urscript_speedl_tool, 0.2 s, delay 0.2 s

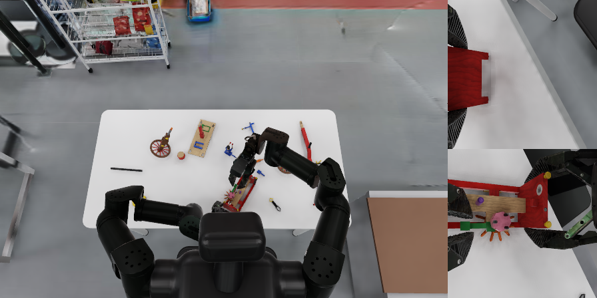R 40 1281 341, -25 87 -43, -86 0 51, 19. L 20 1309 244, 26 87 43, -86 0 52, 74. Camera 1346, -1 93 37, 100 1 0

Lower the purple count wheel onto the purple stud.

speedl(in_tool([-0.002, 0.003, -0.077, 0.00, 0.00, 0.00]), a=5) # right
rq_move(204) # right
speedl(in_tool([0.000, 0.000, 0.000, 0.00, 0.00, 0.00]), a=5) # left
rq_move(166) # left
